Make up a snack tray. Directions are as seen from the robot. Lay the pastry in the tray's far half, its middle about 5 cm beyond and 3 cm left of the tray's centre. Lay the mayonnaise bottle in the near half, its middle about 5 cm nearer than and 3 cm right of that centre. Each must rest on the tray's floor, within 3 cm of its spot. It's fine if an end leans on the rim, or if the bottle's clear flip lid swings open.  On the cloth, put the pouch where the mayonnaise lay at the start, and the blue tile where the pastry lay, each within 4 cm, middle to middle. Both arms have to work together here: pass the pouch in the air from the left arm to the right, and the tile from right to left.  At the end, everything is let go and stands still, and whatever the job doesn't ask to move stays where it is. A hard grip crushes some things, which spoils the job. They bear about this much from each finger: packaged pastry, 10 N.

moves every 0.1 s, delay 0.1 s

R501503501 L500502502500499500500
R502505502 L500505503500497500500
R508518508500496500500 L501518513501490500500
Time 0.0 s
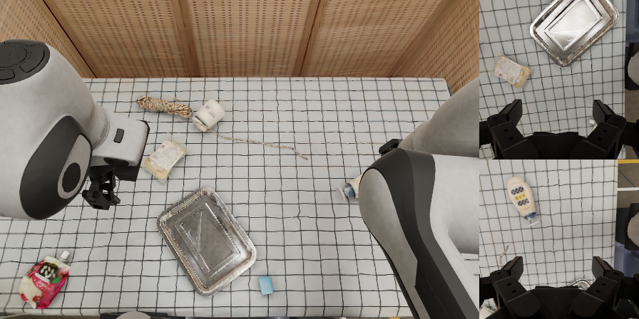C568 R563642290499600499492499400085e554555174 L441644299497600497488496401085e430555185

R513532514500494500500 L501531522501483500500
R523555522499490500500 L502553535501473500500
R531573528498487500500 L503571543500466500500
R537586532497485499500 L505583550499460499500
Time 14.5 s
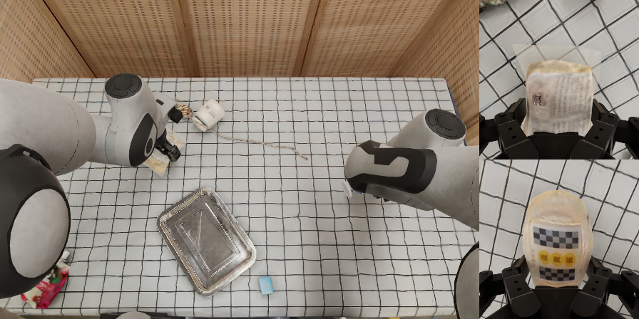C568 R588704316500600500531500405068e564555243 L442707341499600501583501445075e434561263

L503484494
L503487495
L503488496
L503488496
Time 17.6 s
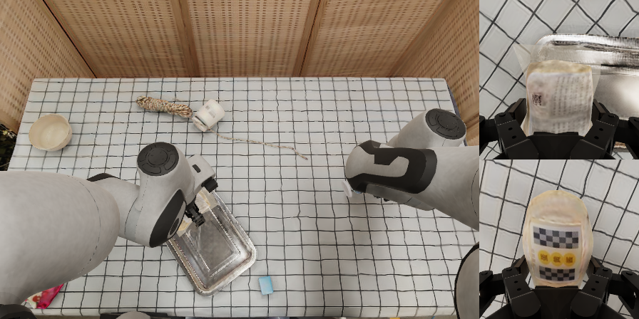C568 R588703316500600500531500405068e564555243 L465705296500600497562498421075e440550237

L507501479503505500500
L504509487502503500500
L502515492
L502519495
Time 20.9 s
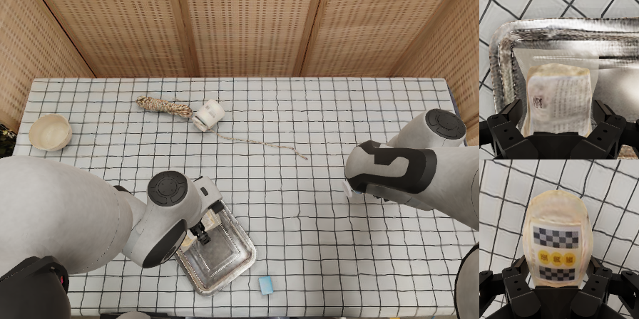C568 R588703316500600500531500405068e564555243 L467714290500600499559499419085e442553245

R479500493500498500490 L488457502
R464499489499497501490 L479456505501500501500
R442499481499496501490 L456465510501497501500
R426498475499496501490 L438476511500494500500
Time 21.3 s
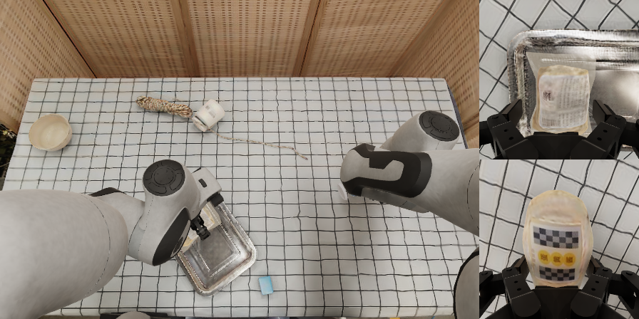C568 R582704314499600499534499406068e563554241 L466705293500600499560499420085e441550235

R416497469500496502490 L418487509498491499463
R412497466500495502490 L408494506497490498463
R413497464500495502490 L406497498496489497464
R415497464500496502490 L409497491497489497479
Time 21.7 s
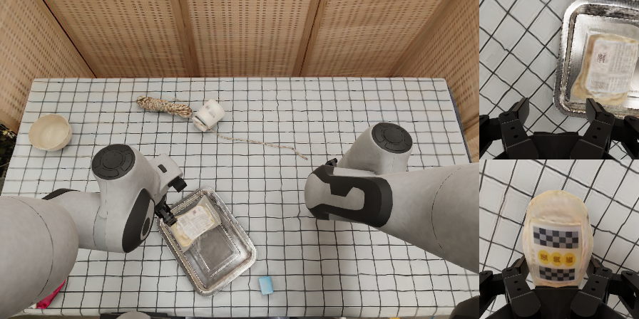C568 R558704305497600496541498409068e557552236 L443701298501600499568499427062e436548230

R416497464501497502490 L414497481497489497494
R416497464501497502490 L417496474497490498500
R416498463501496503490 L420496463497491498500
R416498462500496503490 L422496456497491498500
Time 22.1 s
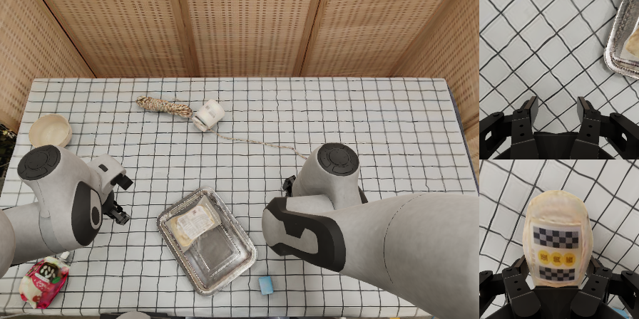C568 R532703294495600495547498412068e551550229 L416702295503600497578496438048e430548229

R416498461500496503490 L430495451497492497500
R416498460500496503490 L438494448498492497500
R421499462501497503490 L453493453499494498500
R425499464500497503490 L464493458499496498500
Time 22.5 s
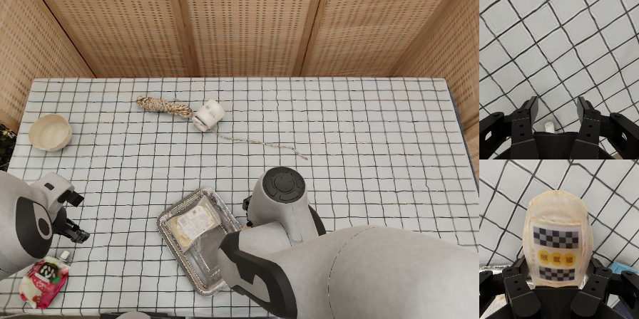C568 R504703279493600493555498417068e546550225 L390702280505600493586493449048e424548227

R435499470 L477493467
R442500475500499502490 L486493474500500498500
R452502483 L494493482
R460504488499501502490 L499493487
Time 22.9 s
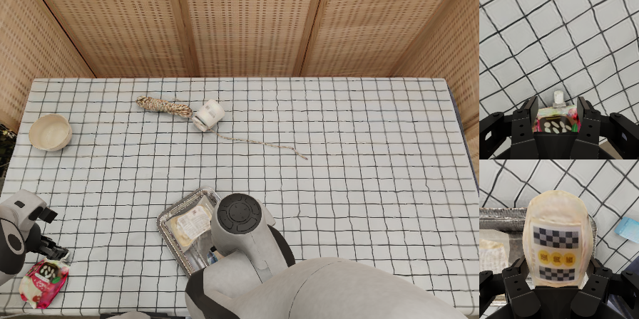C568 R490702270492600494559499419068e542550222 L382702273505600493588492452048e423548224

R469511493 L503493492501502498500
R475518496 L505493494501503498500
R480525499498502502490 L506493495501503498500
R483531500 L506493495501503498500
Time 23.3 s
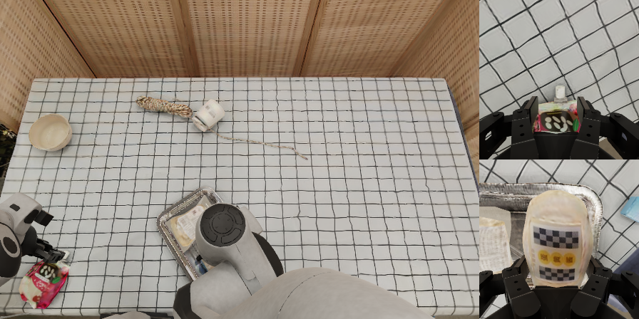C568 R484702267491599494559501419068e540551224 L381702272505600492588492453048e423548223

R485532501 L506493495501503498500
R486531502 L505494496
R486527503 L504495497
R487523504 L503497498
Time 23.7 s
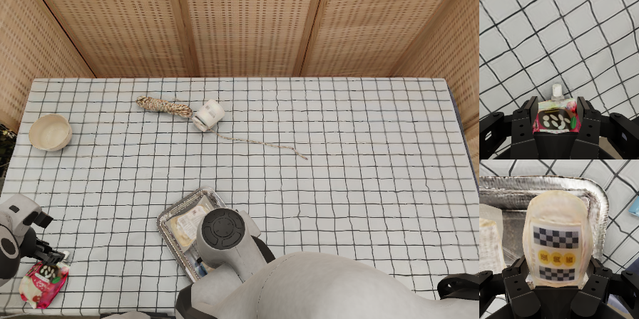C568 R483708266490599493559500420068e537553230 L382701271506600493586491451048e424548221

R488519505 L502499500
R489516505
R489514504 L500502501
R489512504 L499502501
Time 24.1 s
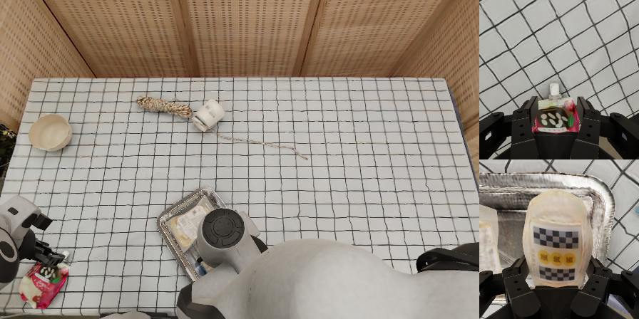C568 R483710267490599493559500420068e536554233 L382700270506600494586491450048e425548219

R489511503 L499502501
R489510503 L499502501
R489510503 L499502501
R490510503 L499502501
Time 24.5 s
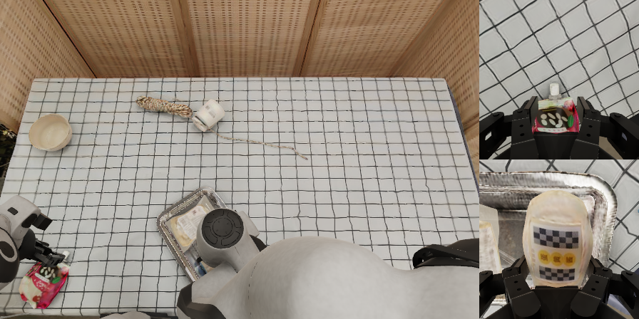C568 R482711267490599493559501419068e535555235 L382700270507600494587491451048e425548219

R493509501499501500517 L499502501
R497507500499501499517 L499502501
R500503500500500499517 L499502501
R501500500500500500513 L499502501
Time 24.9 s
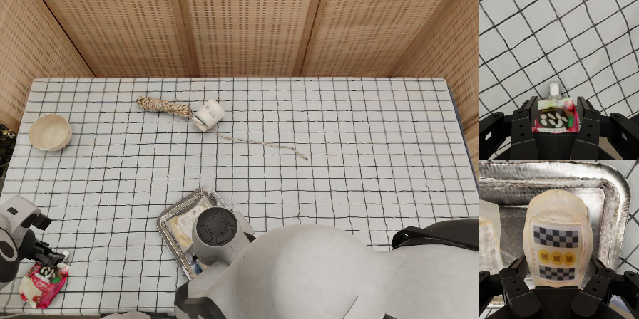C568 R480714268490599493558500418078e533557237 L382700270507600494587491451048e425548219

R502497499 L499502501
R502497498 L499502501
R503497498 L498501502
R503497498 L498501502
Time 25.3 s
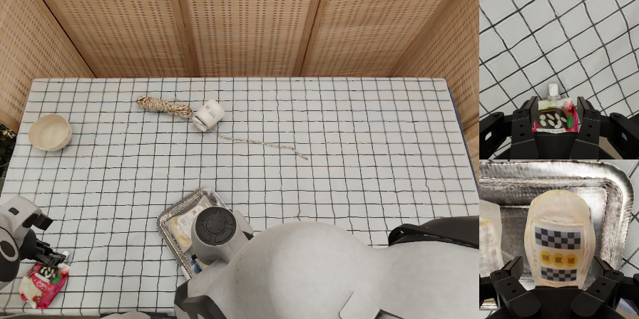C568 R480714268490599493558500418085e532557238 L383700270507600493586491451048e425548219

R503497498 L498500502
R503498498
R503498498
R503498499
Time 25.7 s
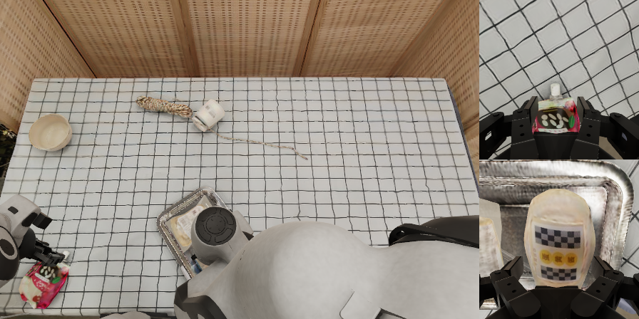C568 R480714268490599492558500418085e532557238 L382700270507600493587491451048e425548220

R503498499
R502497500
R501497500
R501498500
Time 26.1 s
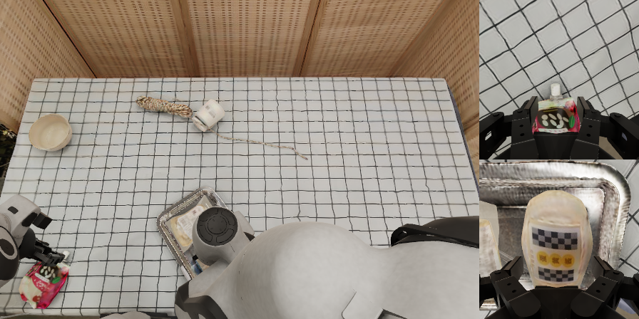C568 R480714267490599492558500418085e533557238 L382700270507600493587491451048e425548220

hold
hold
hold
hold
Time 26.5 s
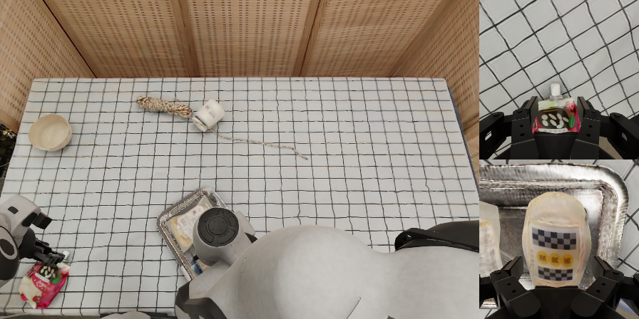C568 R481713267490599493558500419085e533556237 L382700270507600493587490451048e425548220

hold
R499495500 L500500501500498500500
R499490500 L500500502500497500500
R499476500 L499505503500495501500
R500463500 L498511504499494501500
R499457502501498501500 L499520503499494501500
R499455505502497502500 L501529501498495500500
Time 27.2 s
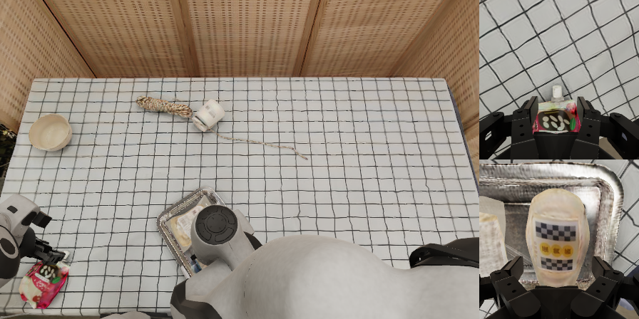C568 R479708267489599492558500419085e536554232 L382701271507600495588491453048e424548222

R495458509505492506500 L501532499498497500500
R491463513506488510500 L501532498
R485466517508484513500 L499527497
R481468520509482515500 L498522498
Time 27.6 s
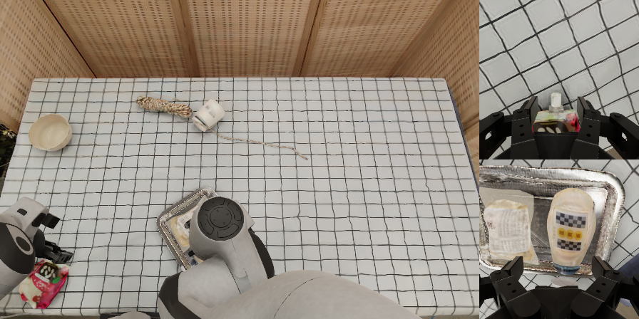C568 R477696271482598496564509424085e541550220 L383709271507600495590491457048e419550231

R477469522511480517500 L497516500
R472467524513480518500 L497511502
R469467526515480518500 L497507502
R468466528516481518500 L497505502
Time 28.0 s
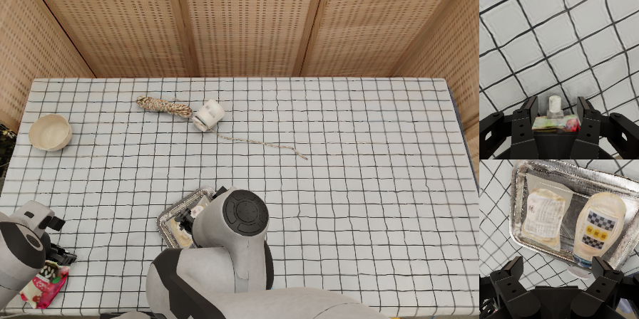C568 R471686277463593503575532442085e544549215 L383713271507600493590491457048e417552239

R468466528516481517500 L498503501
R468466529517482517500 L498502501
R470469527516484515500 L498502501
R472471525514486514500 L498502501
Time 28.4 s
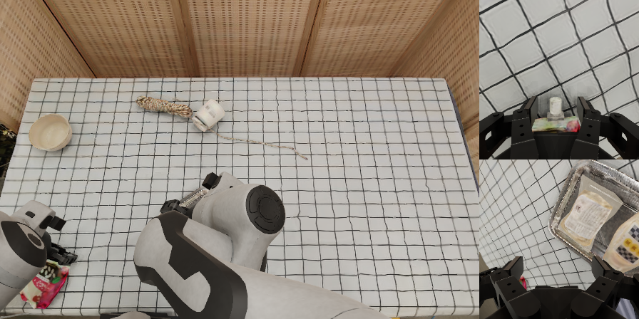C568 R465678284448585510577551462085e545549214 L383714271507600493590491457048e416552240

R475476520511488511500 L498502501
R478480517509490510500 L498502501
R482484514507493508500 L498502500499500500460
R486488511505494506500 L498501500499500500460
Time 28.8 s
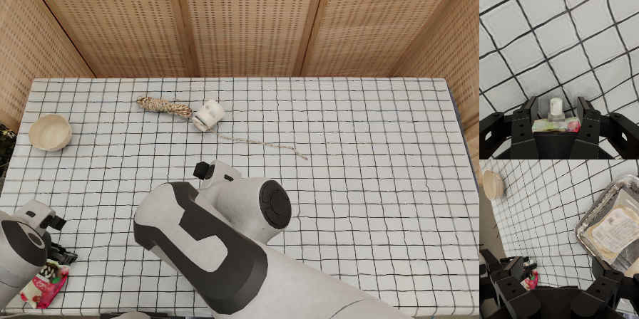C568 R459671289438577514574564480085e545548214 L383714271507600493589491456047e416552240

R489492509503496505500 L498501499500500500460
R491494508501498504500 L499500499500500500467
R493496507500499503500 L500499499500500500482
R494497506 L500499499500500500485
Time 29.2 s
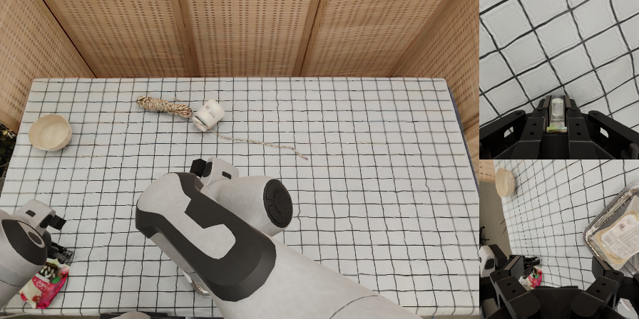C568 R457669290436575514573566485085e546548214 L382714271507600493589491456015e416552241

R494497506 L500499499500500500485
R494497506 L500499499500500500485
R494498505
R496500504
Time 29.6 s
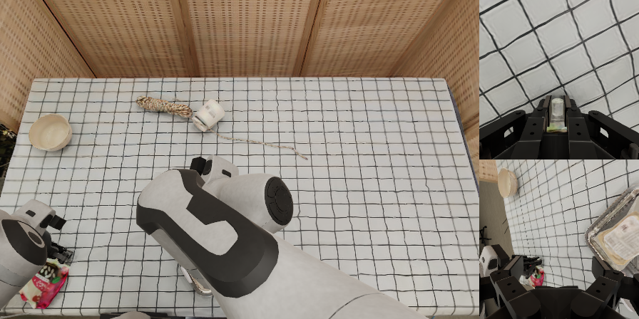C568 R457668291434574514572567484085e546548215 L382714271507600493589491456015e416552241

R497502501
R498504500
R499505499
R499505500
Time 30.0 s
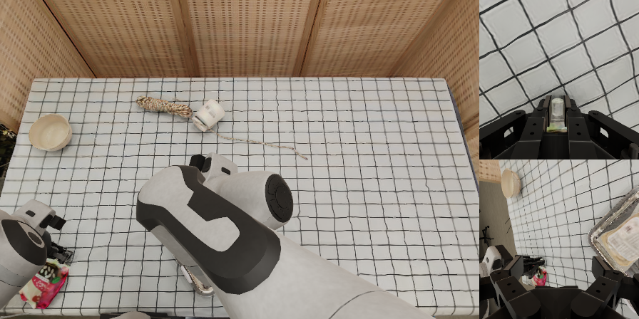C568 R456667291434573514572568485085e546548215 L382714271507600493589491456015e416552241

R500504501
R500503502
R500501502
hold
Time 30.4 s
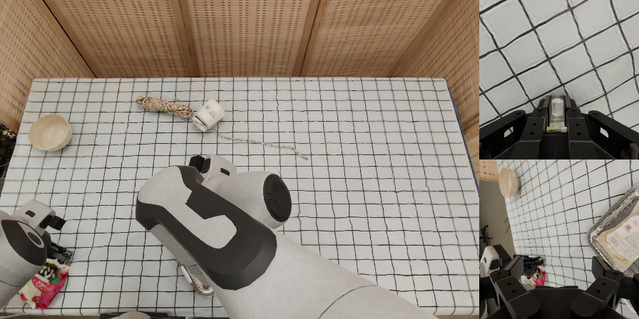C568 R456668291434574513572568484085e545549216 L382714271507600493589491456015e416552241

hold
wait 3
L501496500
L501493500
L503484501
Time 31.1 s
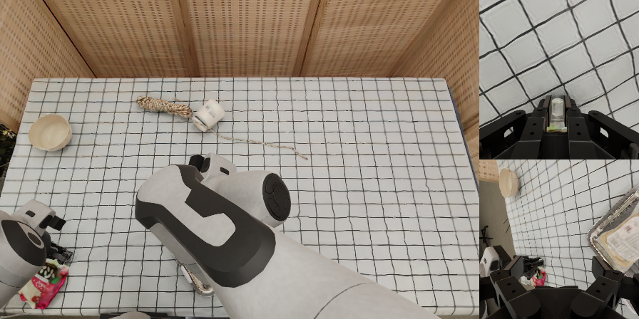C568 R456668291434574514572568484085e545549216 L382714271507600493589491455015e416552240

L506475503500498499490
L519468513500496494490
L531463522500495490490
L550461537499493484490
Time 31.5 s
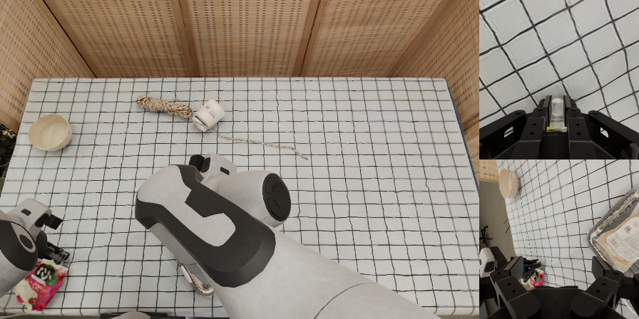C568 R456668292434574514572567484085e545549216 L383710271509599490589488457015e418551235

L564462549497491480490
L575465558496490476490
L580468562494490475490
L581471563493491474490
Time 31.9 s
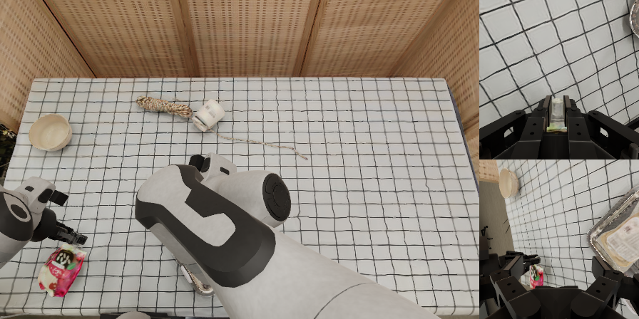C568 R456668292434574514572567484085e545549216 L400700281529595488588469464015e424549228

L580473562491491473490
L578477561490491473490
L577480561489491473490
L570485557489492476490
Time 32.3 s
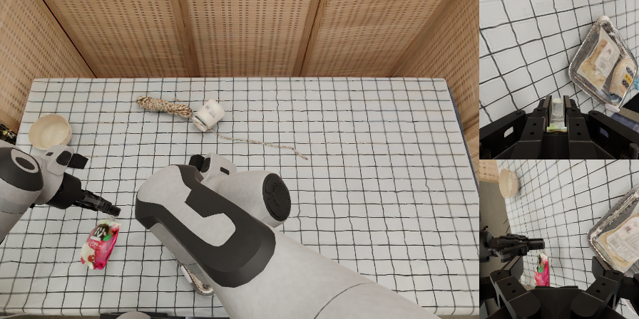C568 R456668292434574514572567484085e545549216 L425689298556582485578442476015e425549234

L565487553489493478490
L555490546491495481490
L548491540493495483490
L538492533495496487490
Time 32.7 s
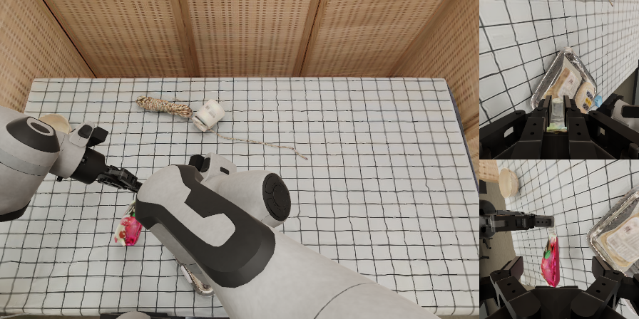C568 R456668292434574514572567484085e545549216 L440685309570569481567427486015e425552244

L532493527496496489490
L525494521497497492490
L521494518498497493490
L518495515499498494490
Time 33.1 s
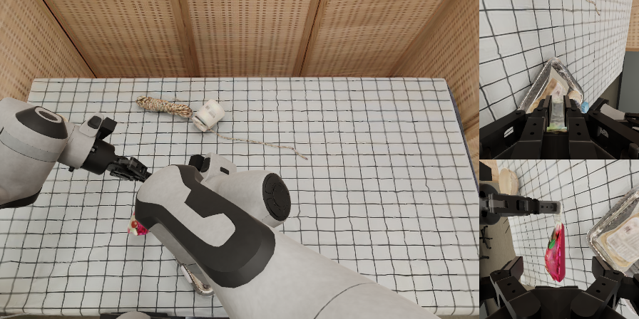C568 R456668292434574514572567484085e545549216 L445684312574564480564424489015e425554249

L516496514499498495490
L516496513499498495490
L515497513499498496490
L515497513499498496490
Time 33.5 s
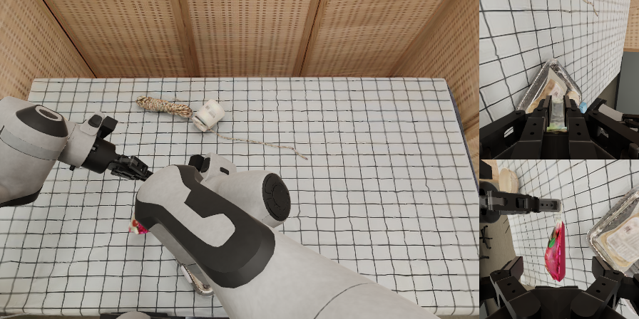C568 R456669291434574514572567485085e545549216 L445684313575563480563423490015e425554250

L513498511500499497490
L509499508
L504500504
hold
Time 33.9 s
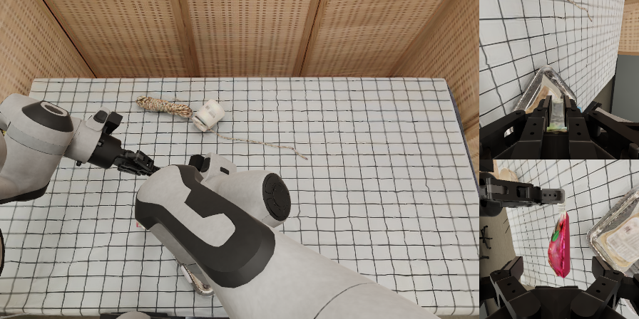C568 R456669292434574514572567485085e545549216 L449683316577561480560421491015e425555252

L498499499
L498499499
L498498499
L498498499
L498498499
L498498499
L499498499
